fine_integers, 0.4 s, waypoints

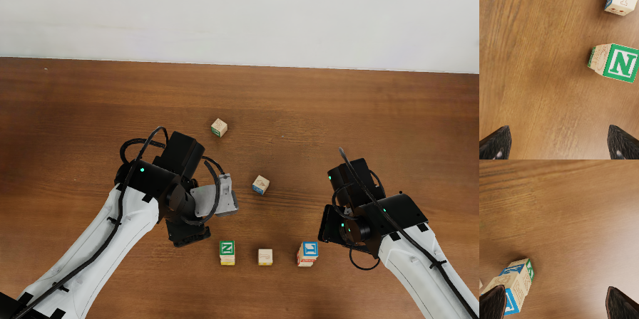R 253 -176 145, 21 -6 -98, -22 -97 2, 67. L 262 117 145, 7 -22 -97, -95 -32 0, 68. Camera 37 26 906, 43 1 -90, 5 -100 1
25349,-17643,14548,30628,-3425,3376,6664,26234,11653,14547,24266,-17457,2892,6807

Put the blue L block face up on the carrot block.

25625,-17634,15117,30696,-3440,3635,6762,26239,11683,14489,24247,-17343,2931,6764
